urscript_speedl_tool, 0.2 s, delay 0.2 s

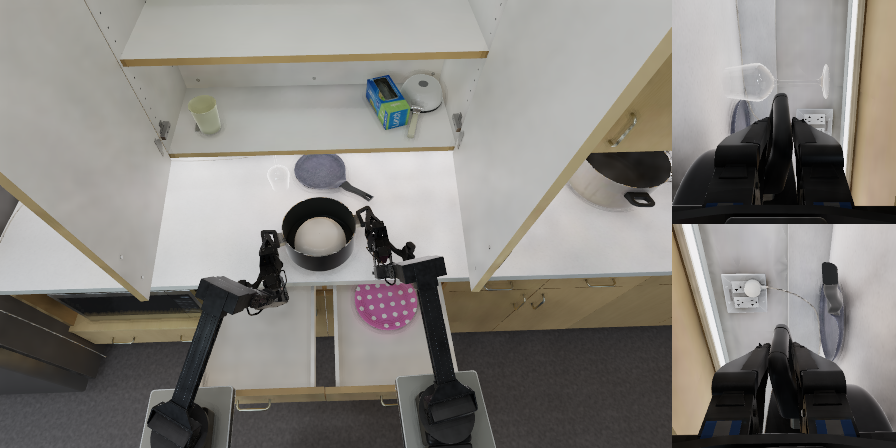R 101 1052 711, -14 3 99, 1 100 -3, 16. L -228 1048 618, -28 1 96, 1 -100 2, 17. Camera 1179, -1 84 54, 100 1 0

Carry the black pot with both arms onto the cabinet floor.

speedl(in_tool([-0.038, -0.234, -0.039, 0.05, -0.05, -0.01]), a=5) # right
rq_move(255) # right
speedl(in_tool([0.045, 0.226, 0.012, -0.03, -0.16, -0.03]), a=5) # left
rq_move(255) # left
